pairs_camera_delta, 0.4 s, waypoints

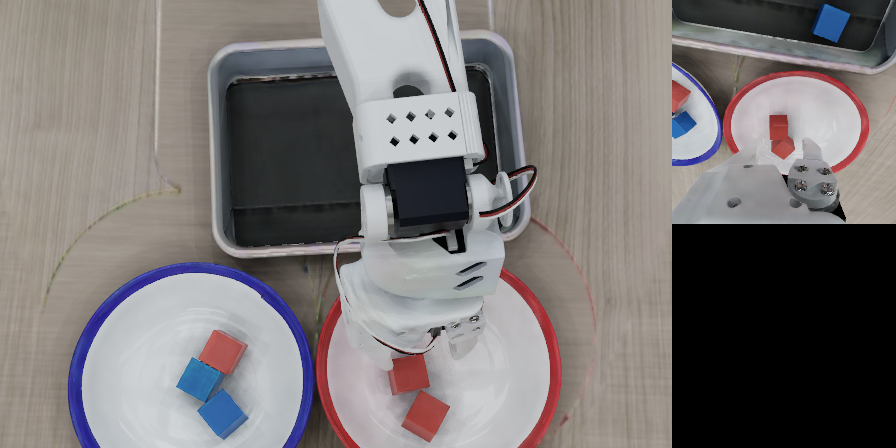R 48 70 573, 1 51 86, 98 -19 10, 30. Camera 628, 0 -24 -97

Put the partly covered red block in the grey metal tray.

position x=-6 y=+14 z=+29 rotation rx=+0.9 ry=-0.4 rz=+0.3 grip=+1
